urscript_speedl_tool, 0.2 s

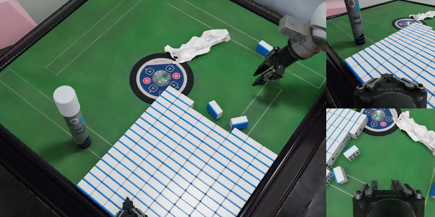R 267 925 647, -41 90 10, 23 -1 97, 34. L -88 946 297, -13 61 78, 99 0 17, 0. Camera 987, 0 86 51, 100 0 0

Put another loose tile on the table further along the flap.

speedl(in_tool([0.011, -0.145, 0.005, 0.24, -0.03, -0.48]), a=5) # right
rq_move(166) # right
speedl(in_tool([0.000, 0.000, 0.000, 0.00, 0.00, 0.00]), a=5) # left
rq_move(255) # left
